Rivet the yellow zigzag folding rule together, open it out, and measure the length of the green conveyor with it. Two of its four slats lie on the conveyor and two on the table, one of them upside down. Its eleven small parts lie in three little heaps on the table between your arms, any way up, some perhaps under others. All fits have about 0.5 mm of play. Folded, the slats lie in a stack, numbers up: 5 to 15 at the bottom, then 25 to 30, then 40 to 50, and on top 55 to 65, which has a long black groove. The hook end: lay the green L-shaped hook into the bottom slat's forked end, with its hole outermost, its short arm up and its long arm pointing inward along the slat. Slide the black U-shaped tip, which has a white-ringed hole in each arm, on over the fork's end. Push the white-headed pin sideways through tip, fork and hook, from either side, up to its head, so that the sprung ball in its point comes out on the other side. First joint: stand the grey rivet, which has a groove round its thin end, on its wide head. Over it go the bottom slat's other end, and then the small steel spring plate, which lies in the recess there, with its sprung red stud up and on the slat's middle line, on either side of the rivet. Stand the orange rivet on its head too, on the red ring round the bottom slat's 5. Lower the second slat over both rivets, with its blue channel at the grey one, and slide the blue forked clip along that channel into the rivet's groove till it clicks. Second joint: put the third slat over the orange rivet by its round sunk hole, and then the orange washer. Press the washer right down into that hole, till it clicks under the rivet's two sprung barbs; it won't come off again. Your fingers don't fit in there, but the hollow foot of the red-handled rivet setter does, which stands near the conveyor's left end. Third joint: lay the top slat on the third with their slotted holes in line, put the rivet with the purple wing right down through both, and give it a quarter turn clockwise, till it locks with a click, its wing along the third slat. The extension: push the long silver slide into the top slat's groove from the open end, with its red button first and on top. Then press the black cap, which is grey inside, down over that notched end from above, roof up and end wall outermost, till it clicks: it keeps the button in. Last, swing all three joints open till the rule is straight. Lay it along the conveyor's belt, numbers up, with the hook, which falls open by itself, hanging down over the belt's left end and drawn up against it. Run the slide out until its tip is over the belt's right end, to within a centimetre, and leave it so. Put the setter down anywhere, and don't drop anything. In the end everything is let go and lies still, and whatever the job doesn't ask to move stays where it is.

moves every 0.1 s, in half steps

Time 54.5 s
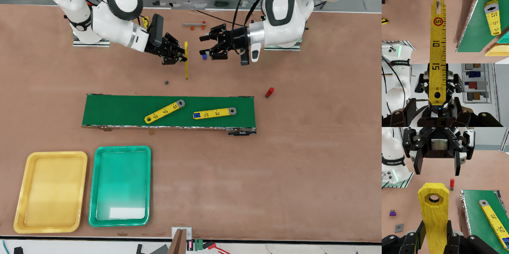C571 R498702394587549498498499400034e384596465 L510686394405531502498500400060e625593472

hold
hold
hold
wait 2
L486506500
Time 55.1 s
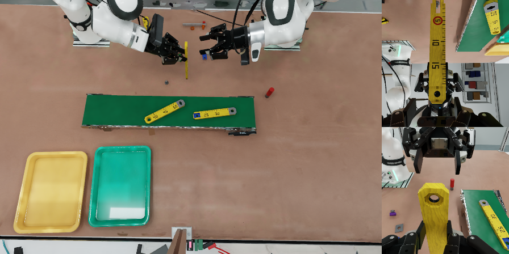C571 R498702394587549498498499400034e384596465 L510686394405531502498499400060e625593472

L472510501
L458512501498500500500
L450514499
L454516495
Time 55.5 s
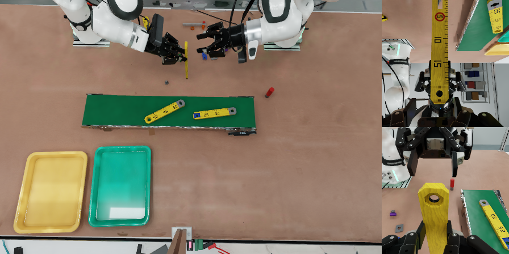C571 R498702394587549498498500400034e384596465 L507685396405531501499500400060e625593472

L456522491
L460526487
L460528485
L464528483
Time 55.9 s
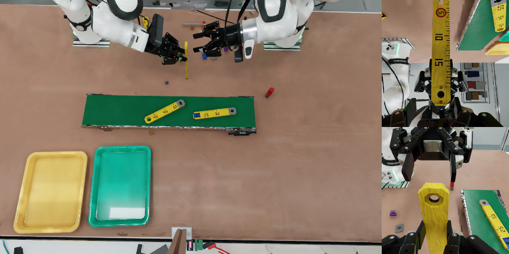C571 R498702394587549498498500400034e384596465 L504685397405531501499500400060e623593471

L464528485
L464526485
L466526487
L468524487
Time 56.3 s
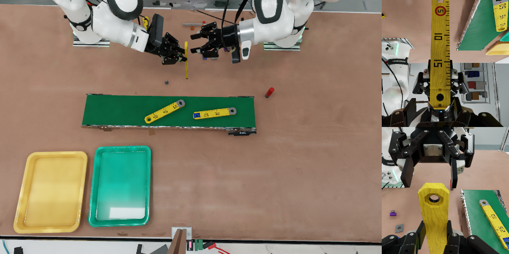C571 R498702394587549498498500400034e384596465 L501686396405531501499500400060e622594469

L470524487
L474522486
L478522486
L480522486
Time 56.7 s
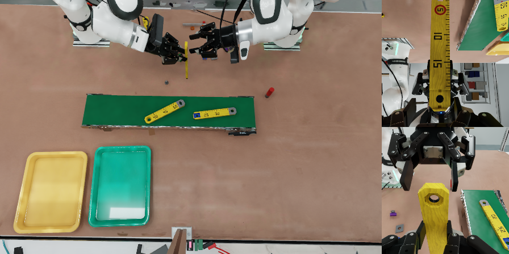C571 R498702394587549498498500400034e384596465 L500687396405531501499500400060e621594468

L480522486
L480520486
L482520488
L488520490
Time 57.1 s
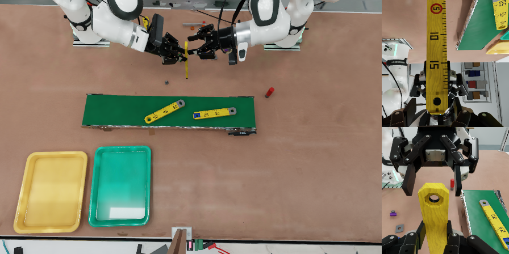C571 R498702394587549498498500400034e384596465 L498688395405531501498498400060e620594466

L494516494
L498508496
hold
L504494500
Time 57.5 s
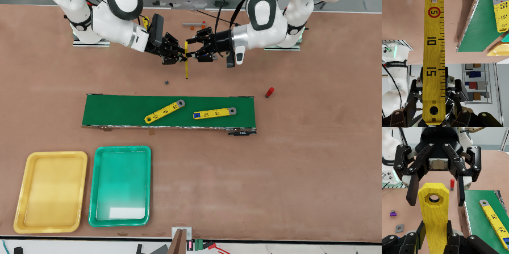C571 R498702394587549498498500400034e384596465 L497690394405531502498499400060e618594462

L506492502
L506492502
L506492502
L506492502
L506494502
L506494504
L506494504
L504494506
L504496506
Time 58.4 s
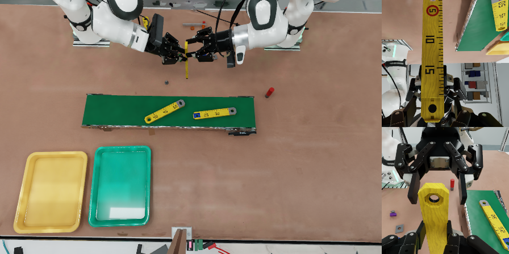C571 R498702394587549498498500400034e384596465 L497689394405531501498498400060e619594463

L506500506
L506502506
L506504506
L504502504
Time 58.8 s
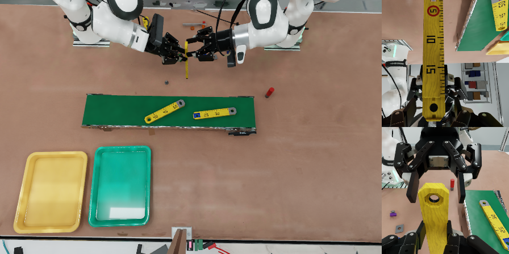C571 R498702394587549498498500400034e384596465 L498689394405531501498498400060e619594463

hold
hold
hold
hold
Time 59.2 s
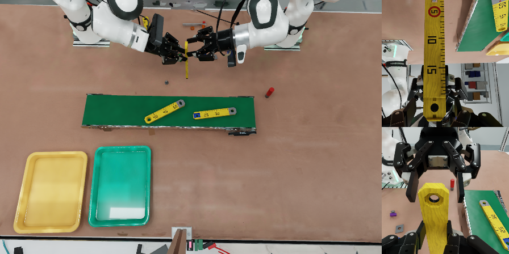C571 R498702394587549498498500400034e384596465 L498689395405531501498498400060e619594464

hold
hold
L500500500500500500460
L500500500500500500460
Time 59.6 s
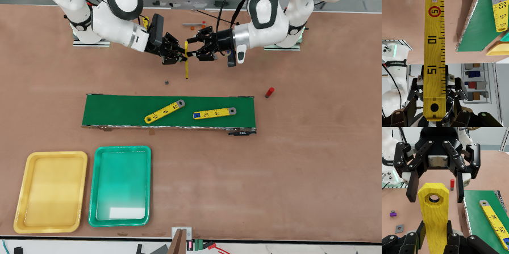C571 R498702394587549498498500400034e384596465 L498689395405531501498499400051e619594464

L500500500500500500460
L500500500500500500460
L500500500500500500466
L500500500500500500466
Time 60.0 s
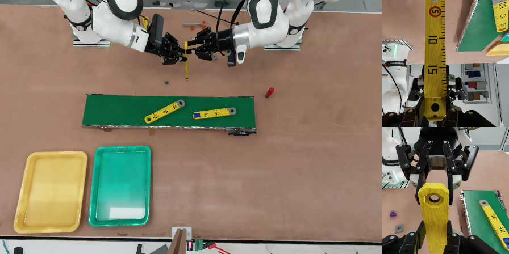C571 R498702394587549498498500400034e384596465 L498689395405531501498499400034e619594464

L500500500500500500466
hold
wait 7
R500500500500500500519
R500500500500500500519
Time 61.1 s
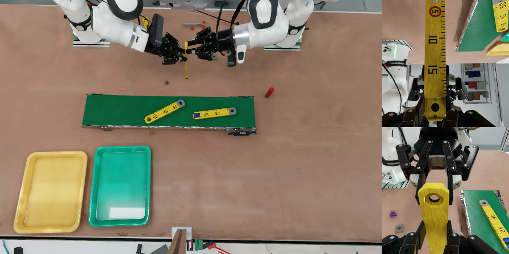C571 R498702394587549498498500400037e384596465 L498689395405531501498499400034e619594464

R500500500500500500519
R500500500500500500512
hold
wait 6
R472486501
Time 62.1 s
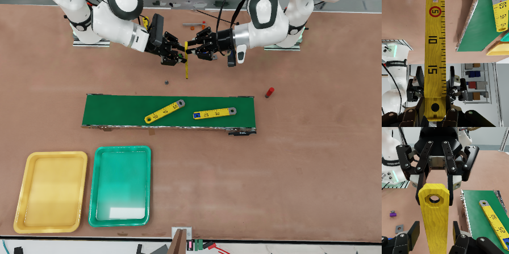C571 R498702394587549498498500400053e384596466 L498689395405531501498499400034e619594464

R446470501
R444472501
R422470503498502506500
R410468510498502510500
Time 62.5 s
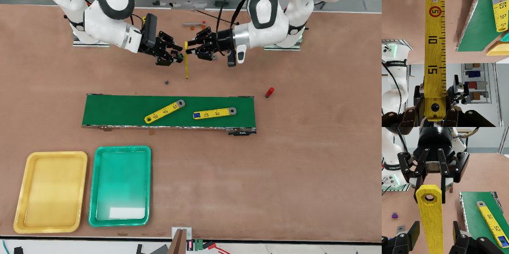C571 R493698392588547499498502400053e383595472 L498689395405531501498499400034e619594464

R400484500502504524500
R394500486507506534500
R418506487505506532500
R422516481507508532500
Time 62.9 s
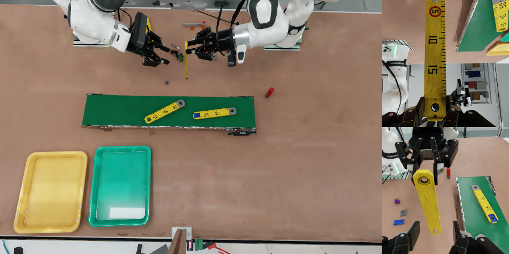C571 R480697389581559499495505400053e383596481 L498689395405531501498499400034e619594464

R418526475509510536500
R426526475509510532500
R423524467509512534500
R423524461509512538500
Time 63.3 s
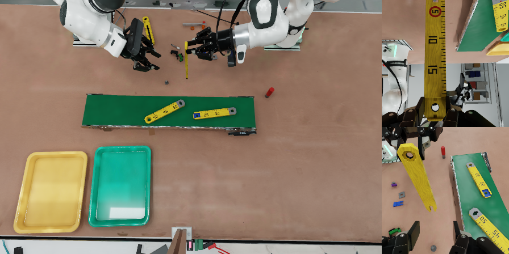C571 R469702385570572500490510401053e384596482 L498689395405531501498499400034e619594464

R435516467507510532500
R437514461505512534500
R433518461507512536500
R443516467505510532500
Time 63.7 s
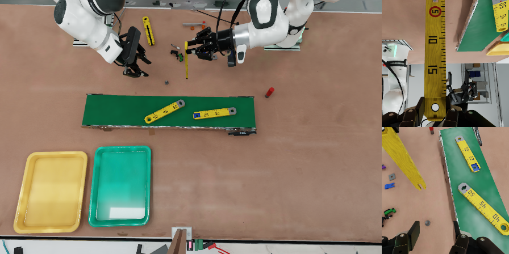C571 R458706379555583499481511402053e386597480 L498689395405531501498499400034e619594464

R441518463505512532500
R437522461507512536500
R447520465507510530500
R447522463507510530500
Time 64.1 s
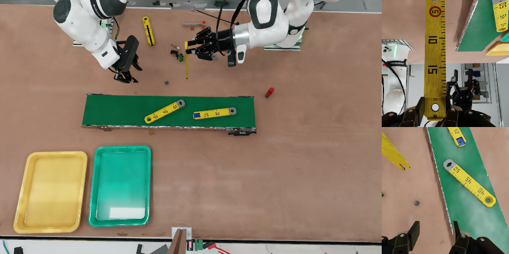C571 R448709374539592497472509404053e388597478 L498689395405531501498499400034e619594464

R443524459509512532500
R453522465509510528500
R455522463508510526500
R459520465508510524500
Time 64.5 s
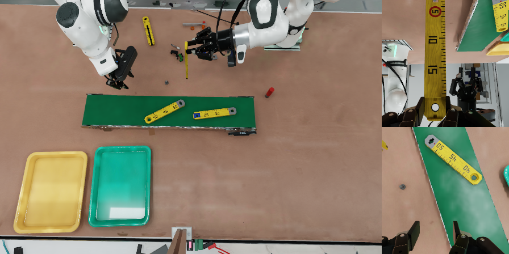C571 R438712368522597497464505407053e389597473 L498689395405531501498499400034e619594464

R459520467508510524500
R474514474506506516500
R482510478506504514500
R486508480504504512500
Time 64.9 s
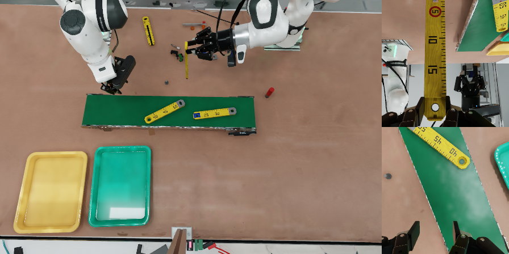C571 R431715364511599497459502409053e389597468 L498689395405531501498499400034e619594464

R488508484504504510500
R492508486504502508500
R492506488504500508500
R496504490504500504500
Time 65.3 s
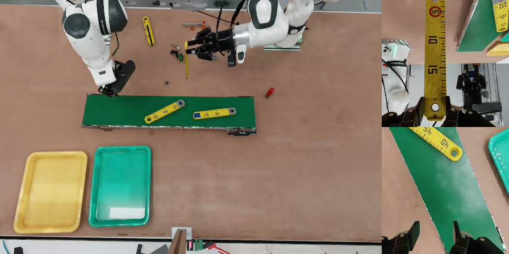C571 R428716362504600497457499410053e388597465 L498689395405531501498499400034e619594464

R498504492504500504500
R498504492504500504500
R496506492504500506500
R502504494
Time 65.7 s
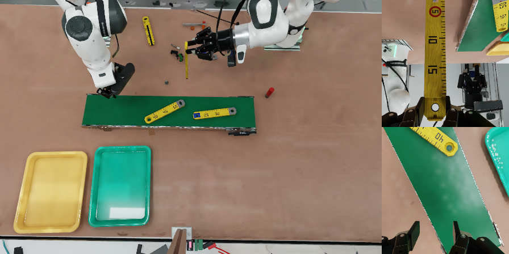C571 R426716361500600497455498411053e387597462 L498689395405531501498499400034e619594464

R506502496
R510500498
R510498500
R510498500
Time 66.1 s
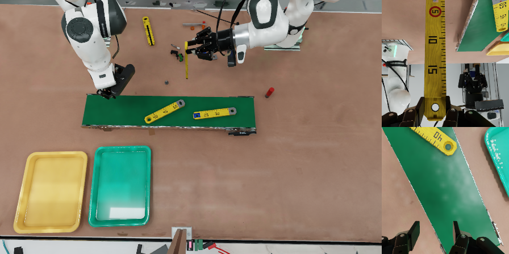C571 R426717361500600498455498410053e386597461 L498689395405531501498499400034e619594464

R510498500
R508500500
R504502500
hold
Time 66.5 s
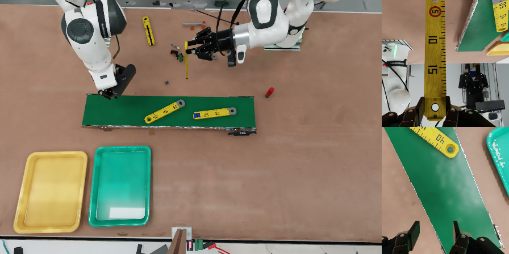C571 R427716361501600499456500410053e384596459 L498689395405531501498499400034e619594464

hold
hold
hold
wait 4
R470504489 L498486500
